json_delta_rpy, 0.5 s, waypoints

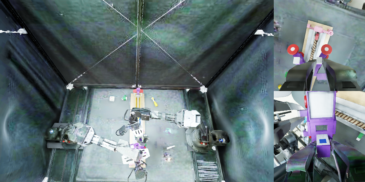R -57 -24 212, -68 -19 -71, 69 18 -70, 22. L -139 5 207, 3 -1 -100, -28 96 -2, 12. Camera -208 17 1216, 45 -1 -89, 2 -100 2

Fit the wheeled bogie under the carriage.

{"right": {"position": {"x": -1.5, "y": -0.2, "z": -0.2}, "rotation": {"roll": 0.0, "pitch": 0.2, "yaw": 0.1}, "grip": 0.00}, "left": {"position": {"x": 0.6, "y": -0.8, "z": -0.4}, "rotation": {"roll": 0.1, "pitch": -0.1, "yaw": 0.0}, "grip": 0.44}}
